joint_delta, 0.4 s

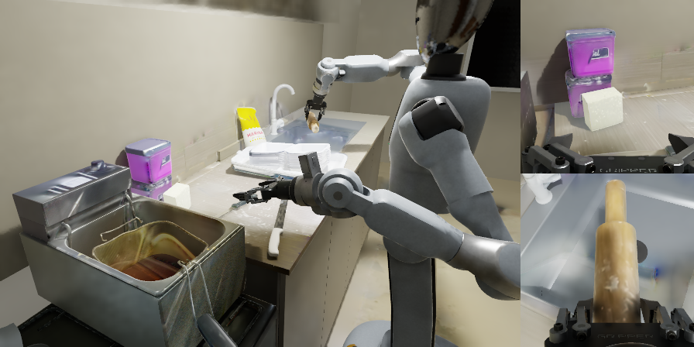R joints -123 -22 87 100 161 7 83, 514 -508 297, 30 -43 -85, -91 -40 -12, 51. L joints 108 -61 -76 -135 -42 35 23, 423 345 292, 93 -24 -27, -25 -97 -3, 102. Camera 10 1097 685, 41 -83 -37, -90 -44 0

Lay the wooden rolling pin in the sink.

R470506483424491502465485
